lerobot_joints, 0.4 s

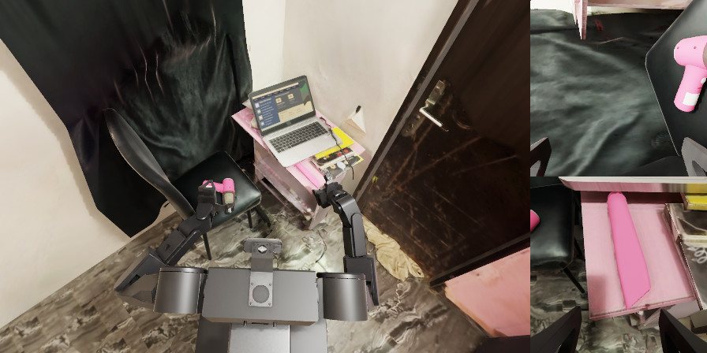R joints -13 23 1 -103 -35 22 61, 473 -225 35, 71 40 -58, 50 -87 0, 58. L joints 10 -39 -29 116 -37 -27 -42, 447 227 32, 94 -2 -34, -34 1 -94, 99. Camera -129 -14 1110, 52 2 -85, 3 -100 0
{"right_j1.pos": -12.6, "right_j2.pos": 23.1, "right_j3.pos": 0.6, "right_j4.pos": -102.6, "right_j5.pos": -35.1, "right_j6.pos": 21.9, "right_j7.pos": 61.0, "right_grip.pos": 58, "left_j1.pos": 10.0, "left_j2.pos": -39.5, "left_j3.pos": -29.0, "left_j4.pos": 116.1, "left_j5.pos": -36.5, "left_j6.pos": -26.7, "left_j7.pos": -42.4, "left_grip.pos": 99}

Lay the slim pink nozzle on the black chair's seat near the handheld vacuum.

{"right_j1.pos": -23.3, "right_j2.pos": 29.2, "right_j3.pos": 6.5, "right_j4.pos": -90.5, "right_j5.pos": -45.6, "right_j6.pos": 32.8, "right_j7.pos": 66.7, "right_grip.pos": 59, "left_j1.pos": 10.0, "left_j2.pos": -39.5, "left_j3.pos": -29.0, "left_j4.pos": 116.1, "left_j5.pos": -36.5, "left_j6.pos": -26.7, "left_j7.pos": -42.4, "left_grip.pos": 99}
